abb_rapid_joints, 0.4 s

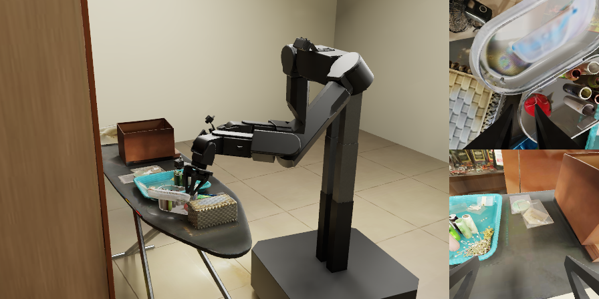R joints 3 5 -2 -104 -6 -1 32, 449 -239 107, 93 -2 -36, -3 -100 -2, 99. L joints 49 -10 -49 60 38 56 -68, 604 164 91, 38 15 -91, 37 -93 0, 24. Camera 1033 1686 823, -32 -88 -34, -94 34 0
T_ROB_R: MoveAbsJ [3.3,4.6,-2.2,-104.1,-5.6,-0.9,31.8], vmax, fine, tool0;
T_ROB_R: g_MoveTo 99.1;
T_ROB_L: MoveAbsJ [49.3,-9.9,-49.1,59.6,38.2,55.6,-68.5], vmax, fine, tool0;
T_ROB_L: g_MoveTo 23.9;

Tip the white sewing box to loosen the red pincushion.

T_ROB_L: MoveAbsJ [48.6,-9.5,-48.5,58.5,38.6,55.8,-66.8], vmax, fine, tool0;
T_ROB_L: g_MoveTo 23.1;
